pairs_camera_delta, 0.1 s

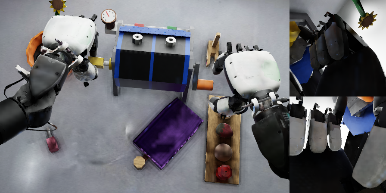R 149 -24 825, -75 0 66, -9 99 -10, 46, tips 43 109 69, 45 38 76, 27 74 5, 40 74 -9, 51 73 -27. L -111 -74 857, 70 22 68, 4 -96 27, 17, tips 36 -94 68, 35 -50 69, 12 -75 5, 24 -76 -10, 38 -78 -26. Camera 890, 0 -27 -96

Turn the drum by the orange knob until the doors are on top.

R: position x=-9 y=-2 z=+11 rotation rx=+0.7 ry=+0.5 rz=+0.4 grip=-3 thumb thumb_x=+0 thumb_y=+0 thumb_z=+0 | L: position x=+0 y=+0 z=+0 rotation rx=+0.0 ry=+0.0 rz=+0.0 grip=-17 thumb thumb_x=+0 thumb_y=+0 thumb_z=+0
